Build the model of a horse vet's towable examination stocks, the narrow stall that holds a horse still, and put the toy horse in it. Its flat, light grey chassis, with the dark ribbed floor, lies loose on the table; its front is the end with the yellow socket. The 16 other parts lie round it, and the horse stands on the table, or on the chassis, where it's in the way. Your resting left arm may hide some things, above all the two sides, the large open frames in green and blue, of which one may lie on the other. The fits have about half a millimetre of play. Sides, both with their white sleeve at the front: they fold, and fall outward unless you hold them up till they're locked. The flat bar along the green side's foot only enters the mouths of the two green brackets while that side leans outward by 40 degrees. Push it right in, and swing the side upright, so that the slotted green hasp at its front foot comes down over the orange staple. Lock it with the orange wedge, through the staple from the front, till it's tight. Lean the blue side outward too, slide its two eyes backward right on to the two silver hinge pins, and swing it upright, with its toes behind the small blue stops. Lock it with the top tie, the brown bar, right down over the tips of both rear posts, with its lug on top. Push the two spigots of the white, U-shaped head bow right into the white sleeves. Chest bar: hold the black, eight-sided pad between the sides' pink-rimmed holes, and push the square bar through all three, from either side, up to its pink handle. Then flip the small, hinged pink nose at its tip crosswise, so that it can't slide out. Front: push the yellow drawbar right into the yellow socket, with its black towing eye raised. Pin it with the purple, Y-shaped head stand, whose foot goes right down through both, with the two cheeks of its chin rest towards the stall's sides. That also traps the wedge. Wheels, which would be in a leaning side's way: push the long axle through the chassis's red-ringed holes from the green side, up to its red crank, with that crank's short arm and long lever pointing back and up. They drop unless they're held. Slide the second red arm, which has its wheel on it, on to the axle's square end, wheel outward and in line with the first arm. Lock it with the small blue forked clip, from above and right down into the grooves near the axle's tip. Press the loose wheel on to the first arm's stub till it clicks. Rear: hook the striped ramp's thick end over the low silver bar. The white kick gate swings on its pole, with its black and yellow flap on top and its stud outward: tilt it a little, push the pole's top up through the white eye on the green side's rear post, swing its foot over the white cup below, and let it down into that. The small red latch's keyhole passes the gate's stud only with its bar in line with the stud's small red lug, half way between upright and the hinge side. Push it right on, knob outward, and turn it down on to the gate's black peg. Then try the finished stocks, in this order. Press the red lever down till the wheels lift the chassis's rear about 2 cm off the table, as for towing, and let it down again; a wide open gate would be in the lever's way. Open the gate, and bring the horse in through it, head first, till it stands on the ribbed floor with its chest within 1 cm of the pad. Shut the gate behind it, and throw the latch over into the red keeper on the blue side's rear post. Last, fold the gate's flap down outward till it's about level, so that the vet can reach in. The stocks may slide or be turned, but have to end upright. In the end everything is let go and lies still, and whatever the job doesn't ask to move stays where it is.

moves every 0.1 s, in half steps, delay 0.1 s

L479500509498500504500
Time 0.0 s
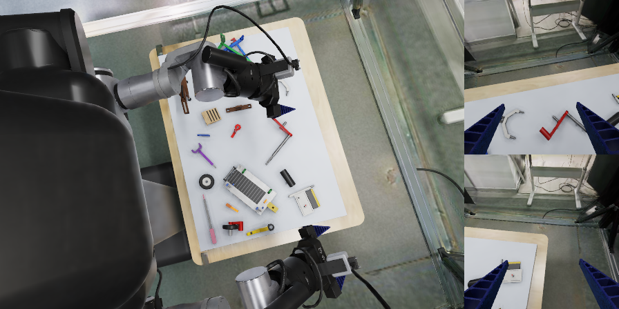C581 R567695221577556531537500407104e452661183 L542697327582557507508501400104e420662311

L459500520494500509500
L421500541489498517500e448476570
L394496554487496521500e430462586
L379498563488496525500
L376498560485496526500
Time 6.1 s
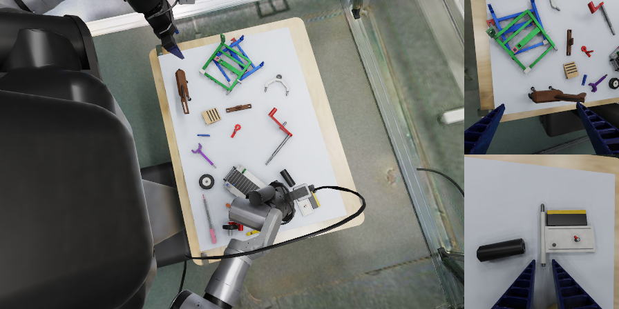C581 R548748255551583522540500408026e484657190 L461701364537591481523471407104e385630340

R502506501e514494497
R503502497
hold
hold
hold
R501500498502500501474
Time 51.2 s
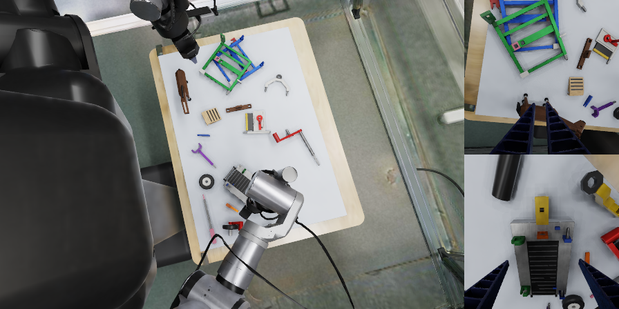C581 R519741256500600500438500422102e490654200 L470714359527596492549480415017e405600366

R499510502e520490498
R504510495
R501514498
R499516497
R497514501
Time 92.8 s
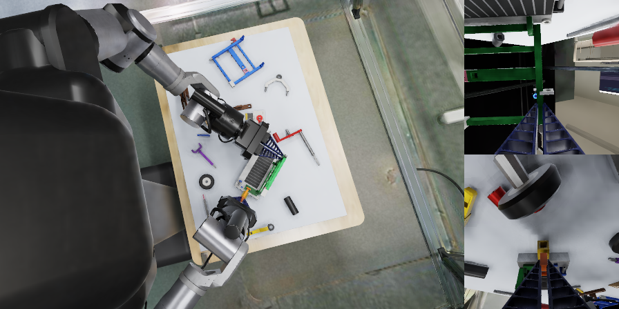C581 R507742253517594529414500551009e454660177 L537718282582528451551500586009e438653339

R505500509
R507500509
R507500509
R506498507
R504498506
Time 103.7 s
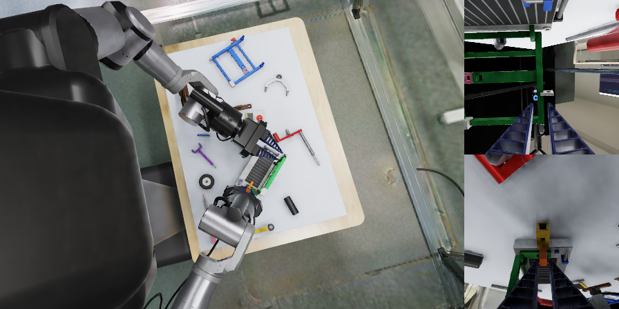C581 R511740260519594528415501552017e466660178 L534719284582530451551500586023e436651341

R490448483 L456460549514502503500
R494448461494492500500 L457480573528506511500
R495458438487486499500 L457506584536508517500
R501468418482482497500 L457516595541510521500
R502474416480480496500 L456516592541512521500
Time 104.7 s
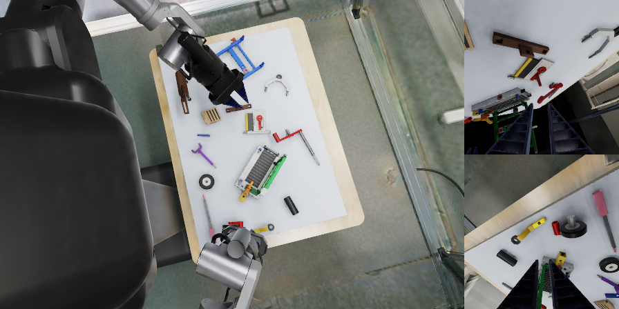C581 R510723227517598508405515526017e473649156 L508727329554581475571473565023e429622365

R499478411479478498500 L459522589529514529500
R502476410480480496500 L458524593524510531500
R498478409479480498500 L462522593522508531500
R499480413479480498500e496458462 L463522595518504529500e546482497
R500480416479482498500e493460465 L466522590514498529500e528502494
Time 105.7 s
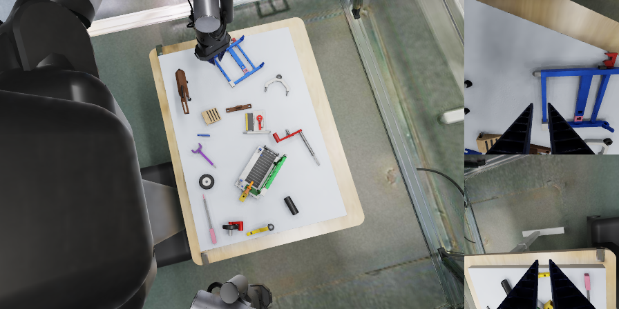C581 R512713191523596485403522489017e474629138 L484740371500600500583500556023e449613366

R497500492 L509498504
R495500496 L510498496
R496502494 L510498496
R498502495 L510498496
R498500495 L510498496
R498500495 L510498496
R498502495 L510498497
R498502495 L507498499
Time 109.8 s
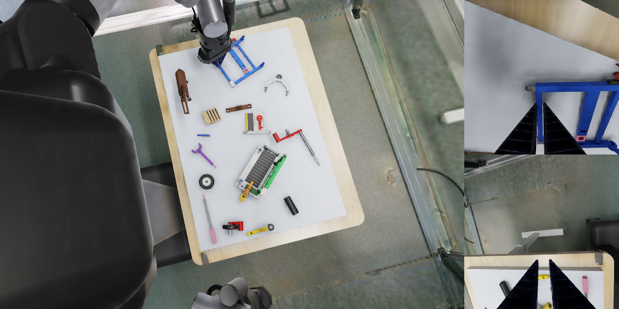C581 R511713189523596484403522488017e474628137 L486749373500600500582500558008e451622362

L497500501499502502492
L497500501500500500492
L497502501500500500492
L497502501
hold
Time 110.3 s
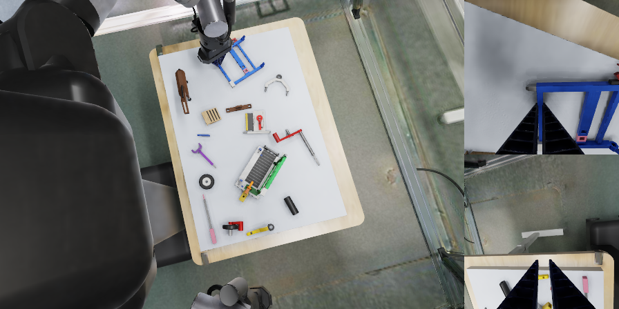C581 R511713189523596484403522488017e474628138 L486749373500600500582500557008e451622362

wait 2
R504496517497490497504 L498480499
R510492534494478493500 L498460499
R518486572494460489500 L514442471
R524480594492448484500 L527438438500502504492
R527478608492442482500 L543438411498504506492
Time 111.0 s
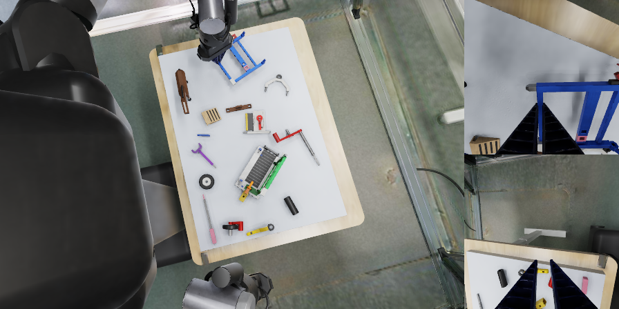C581 R514711199533593485409526467020e479634143 L487740369499600501581501558008e452614365

R525478607490442481500 L546442409500504504492
R529478605489442480500 L545444406500504504492
R527478604488440482500 L544444403500506506493
R529478603489442480500 L545444406500506506492
R529478605490442481500 L548444407500504504493
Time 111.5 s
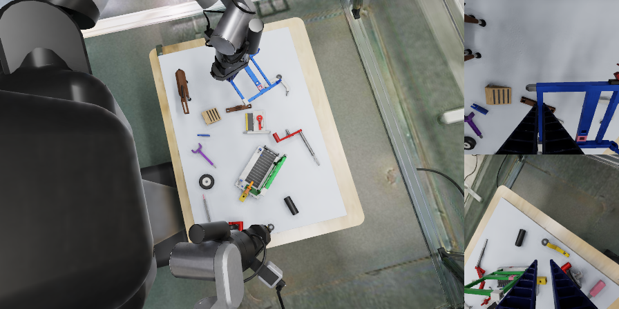C581 R521705226553585499445533423020e491642160 L498726346493600501582505557008e461605363

R527478604490440481500 L551444406500504504493e542498476
R531478605489442480500 L549444406500504504492e546502471
R529478605489442480500 L549442406500502504493
R529478605489442480500 L547442407500502506492
R529478603489442480500 L548444407500504504492
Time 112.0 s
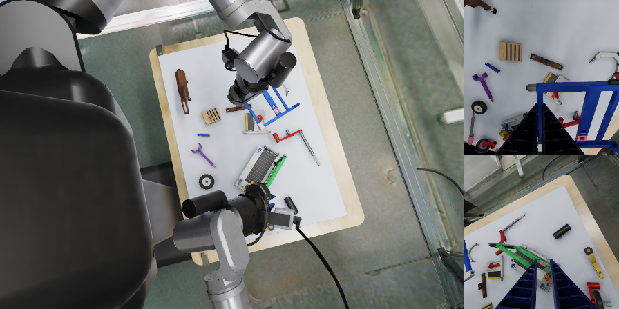C581 R528700254561576523500529404020e504640174 L509711322487599502583510555008e474604356

R529478603490442481500 L551444411500502504492
R527480589490450483500 L546448419500502504493
R524482574492458484500 L541454430501500503493
R517488554496470490500 L529468451
R512492533496482494500 L522478468500500500492
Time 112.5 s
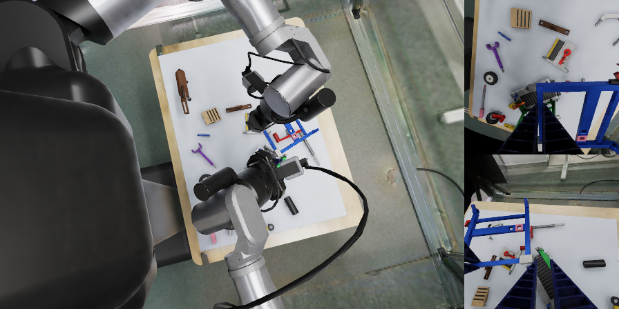C581 R534695277556570544546518413020e513633185 L519699301482598502583514554008e486602343

R504496517497492497500 L509490489
R501498507 L504496495
hold
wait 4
R510508506
R519516512
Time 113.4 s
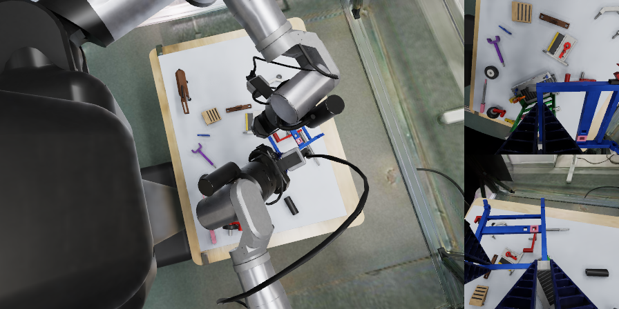C581 R536695280555570546551515415020e515631187 L521697299482598503583514554008e489601340

R523520514
R520522515502500501500
R515520510
R512516507
R505510504
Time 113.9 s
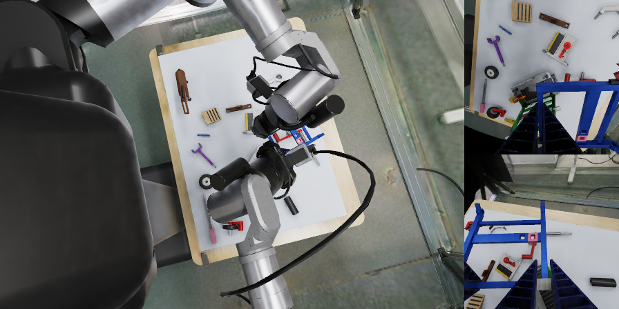C581 R540699283555569547551516416020e514632189 L521697299482598503583514554008e489601340

R502504501
hold
hold
R498500499500500500480
R498502499498500499480
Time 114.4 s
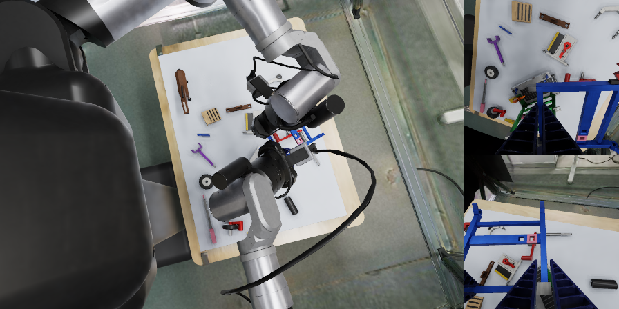C581 R541700284555569546551516416015e514633190 L521697299482598503583514554008e489601340

R498502499498500499492
R498502499500500500492
R498502499500500500492
hold
L502498501500500500514
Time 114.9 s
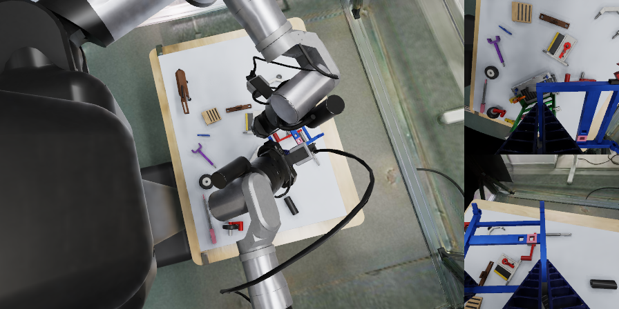C581 R541700284555569546551515415009e514633190 L521697299482598503583514554008e489601340

L503494499500500500509
L504480500500500500506
L504468500
L506462500
L506462500
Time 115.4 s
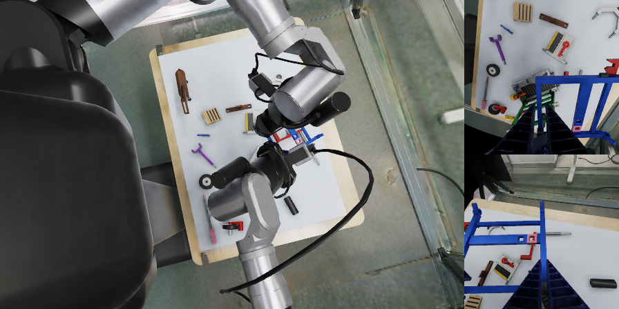C581 R541701283555570546551515415009e514633190 L522692298482598502583514554017e489599340

L502478501
L499494502
L497502503
L497502503
L497502503
L497502503
L497502503
L497502503
L487502521500506500520
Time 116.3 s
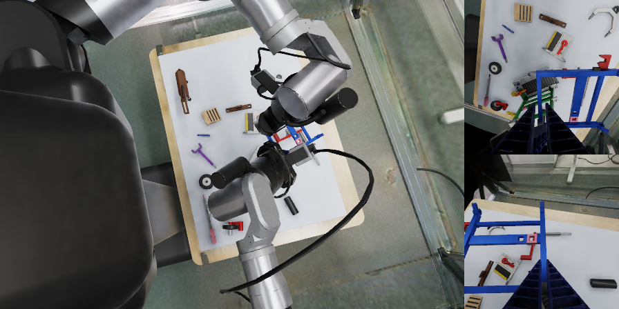C581 R541701283555569546551515415009e514633190 L523688298483598502583513554017e488596342

L479502537499512497520
L465502566497520490511
L451502584495526487500
L445522588496526488500
L449542578496524490500
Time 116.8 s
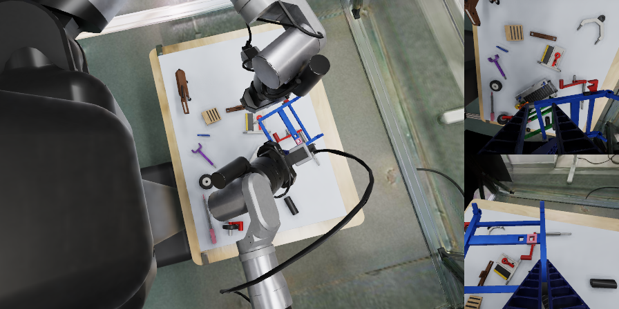C581 R541701283555569546551515415009e514633190 L516689313491600502591508540036e477594354

L458574556496518494500
L470596542500512496500
L475608529499508497500
L479610526499506497500
L481610525499506497500
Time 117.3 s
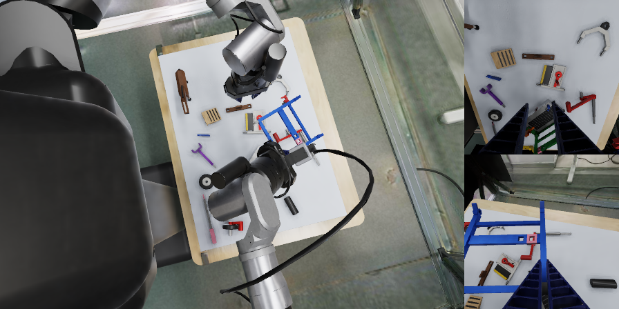C581 R541701283555569546551515415009e514633190 L508710325498600501596502527036e467601361

L481610527498506499500e491572490
L483598526500506500500e489566489
L487584521501504498500
L497558514
L493540512
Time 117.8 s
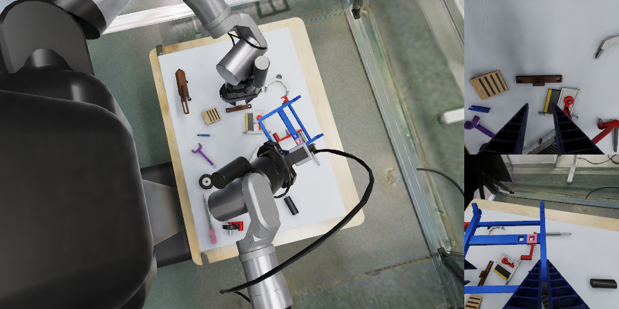C581 R541701283555569546551515415009e514633190 L505734331500600500598500521036e466615358

L498518506
L497508501
hold
hold
hold
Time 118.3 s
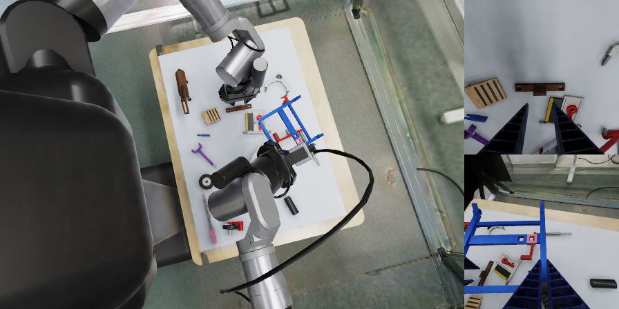C581 R541701283555569546551515415009e514633190 L504738332500600500598500521036e466618357

L498506499
L497512501
L499514502
L499514502
L498512499
L497514501
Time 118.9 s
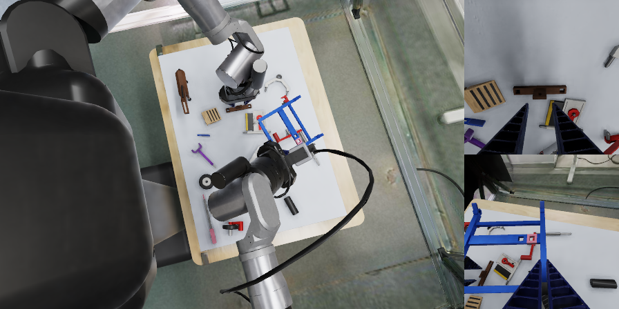C581 R541701283555569546551515415009e514633190 L504740332500600500598500521036e466620356

L500514500
L500514500
L500514500
L499514502
L497514501
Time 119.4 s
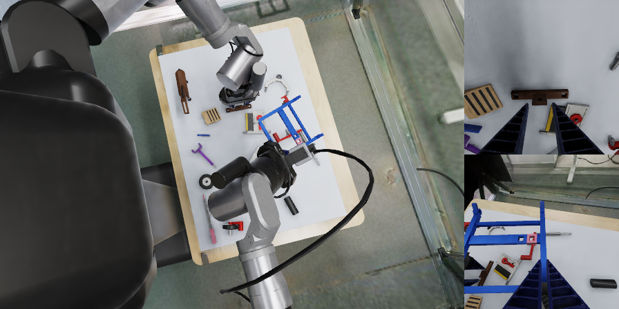C581 R541701283555569546551515415009e514633190 L504744332500600500598500521036e467622355

L498512499
L498510499
L500508500
L500506500
hold
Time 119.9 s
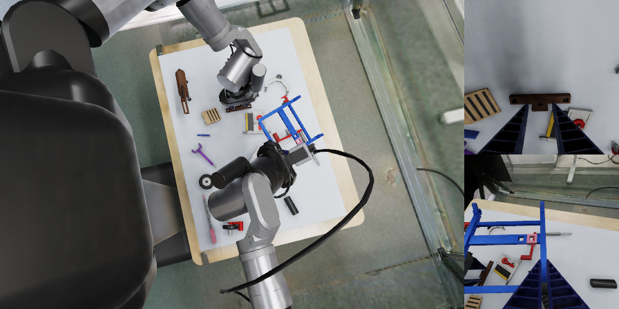C581 R541701283555569546551515415009e514633190 L504746332500600500598500521036e467624353

hold
hold
L498500499498502499464
L498500499498502499464
L499500502500500500478
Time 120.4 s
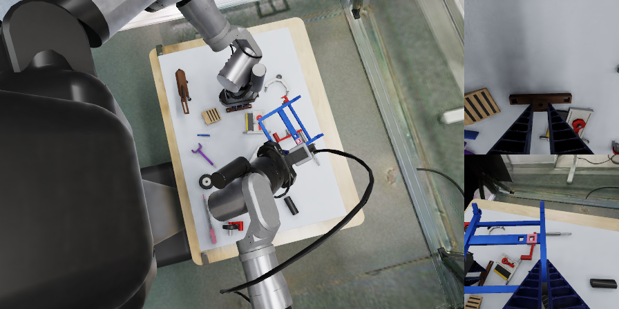C581 R541701283555569546551515415009e514633190 L504747332500600500598500520021e467625353

L499500502500500500479
L499500502500500500479
hold
R486484497500506506492
R474470494497514512492
R453442494497526523492
R434426486496536531492
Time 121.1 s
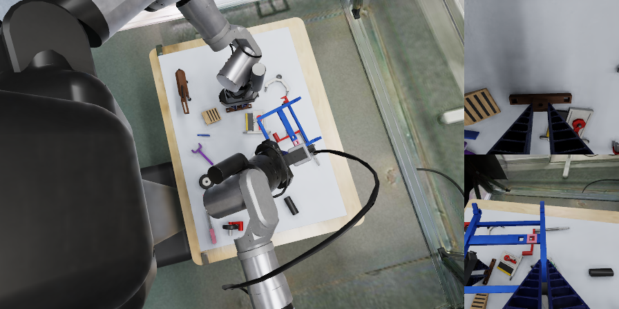C581 R537697281554574539542517411009e514632192 L504747332500600499598500520021e467624353

R421436487496540535492
R414458482494546541492
R412480482493548543492
R415494481494548541492e493500545
R417524477492546540492e494502526
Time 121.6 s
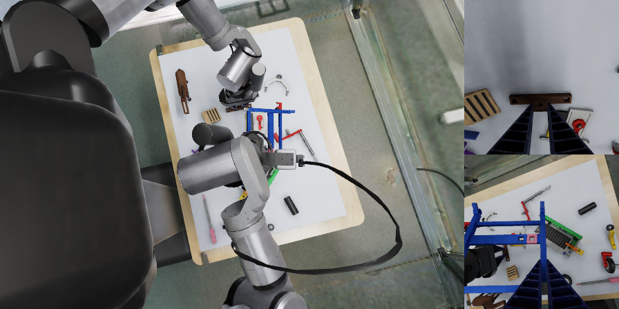C581 R514686276535592516496519402009e512634205 L504747332500600499598500520021e466624354

R425542478491544537492
R437576481493536532492
R450598484495528524492e482526482
R457610483494522519492e490516483
R469612481493518517492
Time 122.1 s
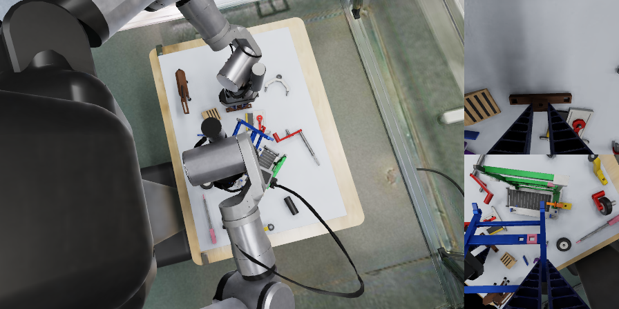C581 R497702273510599505460509409009e508639206 L504747332500600499598500520021e466624354

R473600482494516515492
R471588486495516513492
R480562492496510509492e489510500
R487542490497506507492e500500500
R498518495
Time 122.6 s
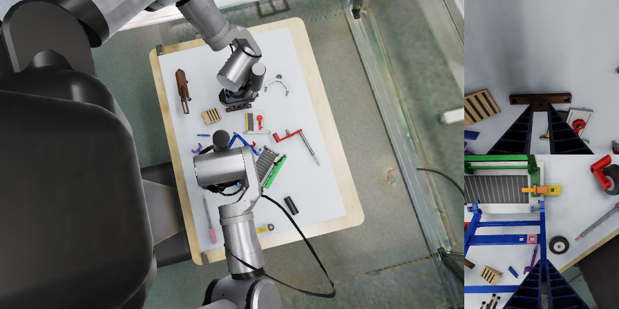C581 R490723271499600501448501414009e503645204 L504747332500600500598500520021e466624354

R503510493
R504504495
R502504494
R502504496
R502504496
R502502496
R502502496
R502502496
R502502496
R502502496
R502502496
hold
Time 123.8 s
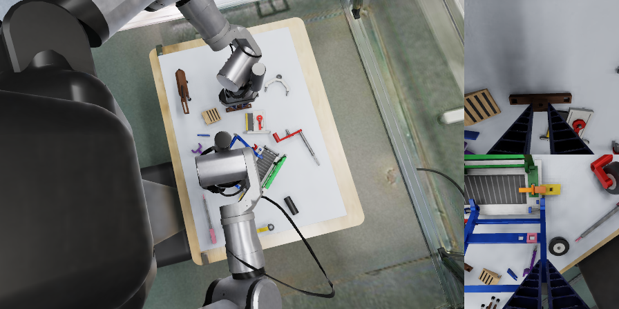C581 R491725270499600501448500415009e503644204 L504747332500600500598500520022e466624354

hold
hold
L501476498
L501454498
L521430470501516498490
L539418442498530499490
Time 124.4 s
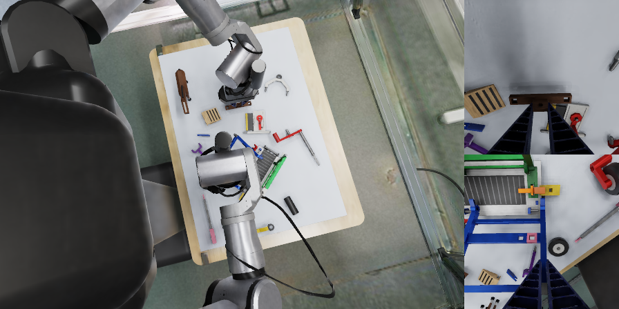C581 R491725270499600501448500415009e503644204 L504740332499600500598500518022e467620355

L554414420498538499490
L556416421499540497490
L557416413498542499490
L555416417498542499490
L558414416499542497490
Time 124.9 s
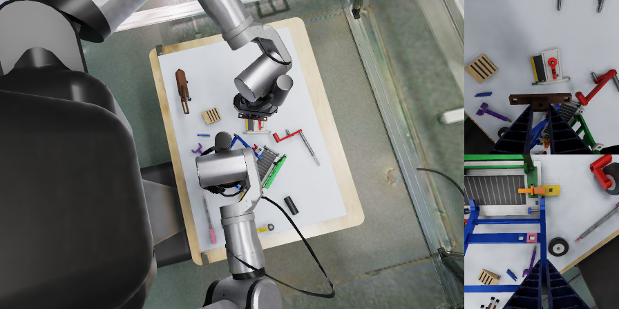C581 R491725270499600501448500415009e503644204 L516719313499600500599501484022e477611351

L555416419499542497490
L552424424498538499490
L548430435500534500490
L536450454501522498490e524492467
L524466467499514497490e515498478
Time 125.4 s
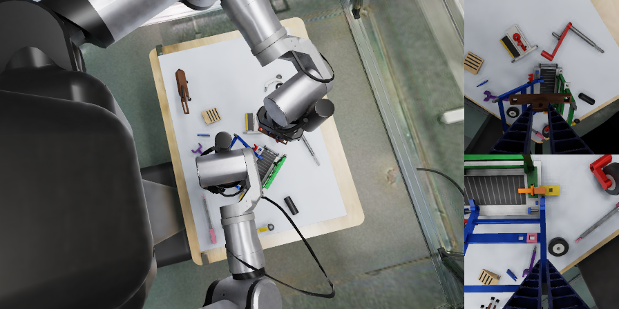C581 R491725270499600501448500415009e503644204 L529699294500600500587500450022e488604340

L509486484500506500490
L503494493
hold
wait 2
R499502502
R497502503501500503492
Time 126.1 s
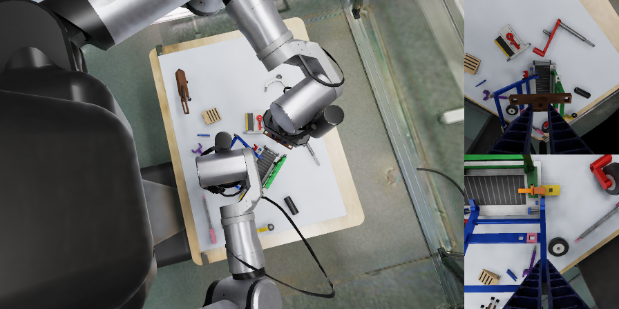C581 R491725270499600501448500415009e503644204 L530698292500600500585500448022e490604338

R496502505
R498502506503500503492
R498502506
R499502502503500503492
Re508494497
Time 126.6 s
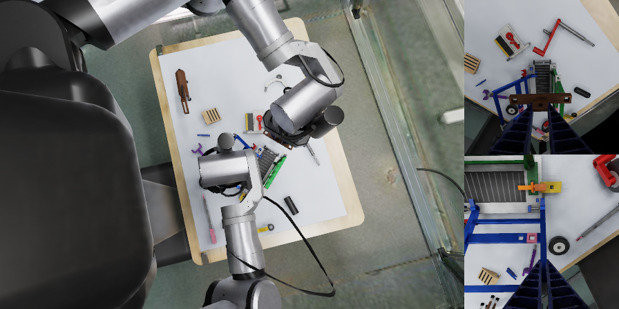C581 R490726271496600502448500414009e503644204 L530698292500600500585500448022e490604338

Re509492499
hold
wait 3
R501500503
hold
R500500504
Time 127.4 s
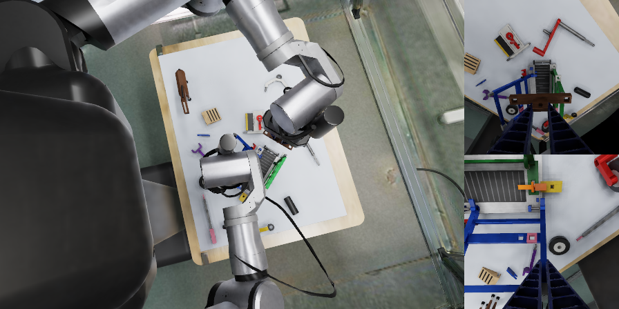C581 R490726271496600503448500415009e504644203 L530698292500600500585500448022e490604338

R501498509
R503498510
R504500512
R507500514
R508500516e510488513
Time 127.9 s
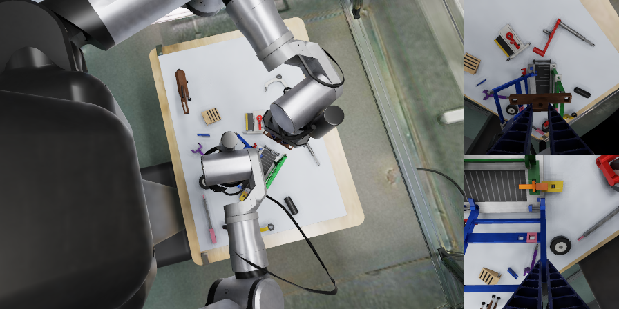C581 R491726272495600502448499415009e504643205 L530698292500600500585500448022e490604338

R509500515e511488511
R508500512
R507500509
R506500507
R504500506
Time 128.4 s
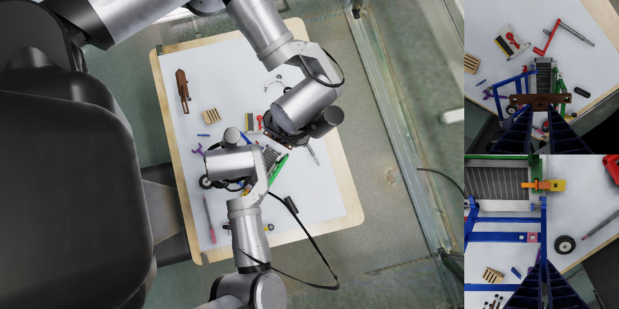C581 R492726274495600502448499415009e505642207 L530698292500600500585500448022e490604338

R503500503
R503500503
R503498503
R503498503
R503500503
R503500503
R503498503
R503498503
R503500503
R503500503
R503498503
R503498503
R503500503
R503500503
R503498503
R503498503
R503500503
R503500503
R503498503
R503498503
R503500503
R503500503
R503500503
R503498503
R503498503
R502498501
R501498498503500499492
hold
R497500497502502501492
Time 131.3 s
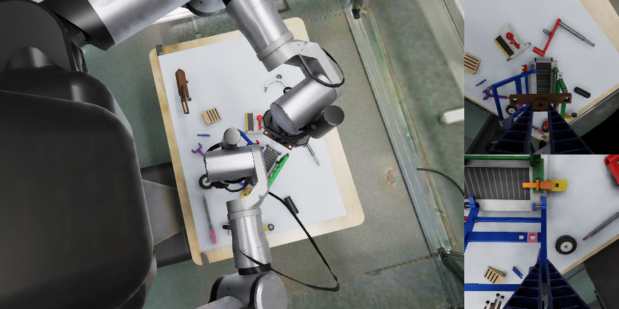C581 R492726274495600504448501415009e506642206 L530698292500600500585500448022e490604338

R497498497
R498498495501500503492
R499498497503500503492
R498498499e510492491
Re510492497
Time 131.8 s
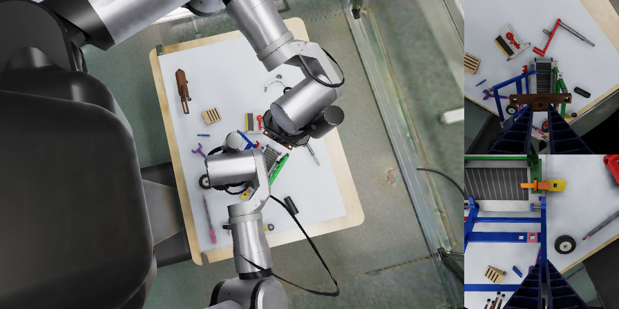C581 R492726273494600505447501415009e506642205 L530698292500600500585500448022e490604338

hold
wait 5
R502500501
R503500503
R504500506
R505500509
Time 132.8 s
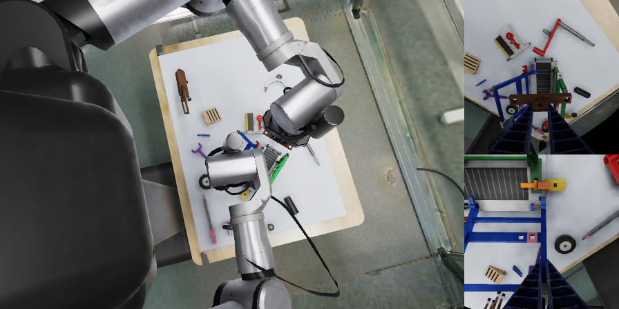C581 R492725273494600505447501415009e507641205 L530698292500600500585500448022e490604338

R506500511
R507500514
R507500514
R508500512
R506500511e508488512
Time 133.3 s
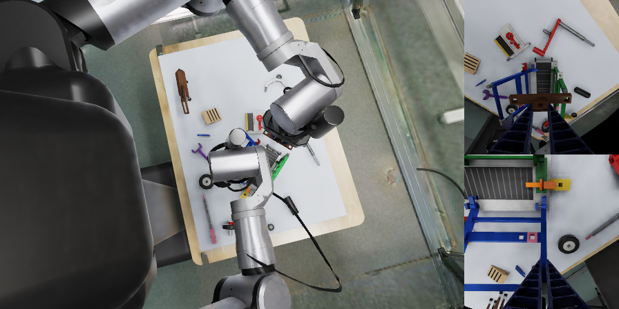C581 R493726275494600505447501415009e507640207 L530698292500600500585500448022e490604338

R503500508e507488509
R503500503
hold
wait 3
R505496498505500509492
R510492496511500515492
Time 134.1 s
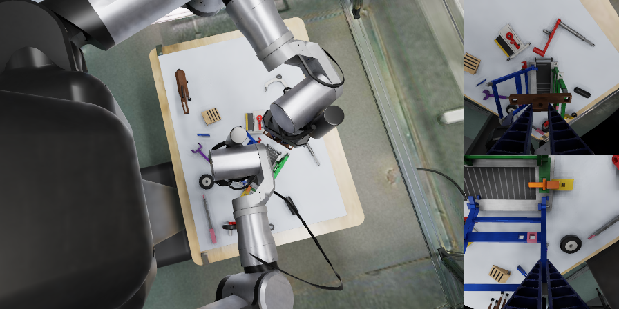C581 R494725276491599507448501415009e508639206 L530698292500600500585500448022e490604338

R519488490518502525492
R522484488521502532492
R528486485521504534492
R528488483521504532492
R523492486517504526492
